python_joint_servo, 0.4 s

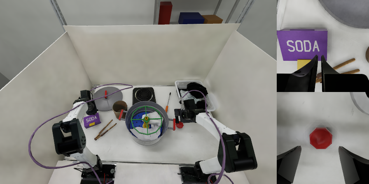R joints 8 88 55 -29 1 2, 326 -262 80, 46 5 -89, 10 -99 -1, 75. L joints 15 98 72 -36 -4 -8, 367 415 105, 41 19 -89, 42 -91 0, 5. Camera -75 35 873, 65 4 -76, 3 -100 -2
right.servo_j([0.133, 1.531, 0.953, -0.511, 0.012, 0.034])
right.gripper.move(0.075)
left.servo_j([0.259, 1.714, 1.250, -0.636, -0.076, -0.147])
left.gripper.move(0.005)

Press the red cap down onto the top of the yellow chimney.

right.servo_j([0.133, 1.557, 0.907, -0.441, 0.011, 0.032])
right.gripper.move(0.076)
